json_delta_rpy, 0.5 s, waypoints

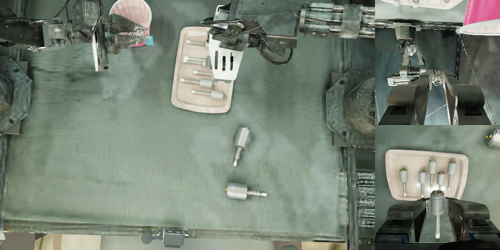R 67 -78 150, -1 10 -100, -100 2 1, 21. L 113 78 177, 17 -96 -21, 98 18 -1, 11. Camera -225 -29 930, 19 0 -98, 4 -100 0

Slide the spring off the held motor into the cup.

{"right": {"position": {"x": 50.6, "y": -22.8, "z": -61.1}, "rotation": {"roll": -4.7, "pitch": 0.0, "yaw": -3.4}, "grip": 0.17}, "left": {"position": {"x": 49.7, "y": 30.8, "z": -21.2}, "rotation": {"roll": 4.7, "pitch": 1.0, "yaw": 8.0}, "grip": 0.00}}
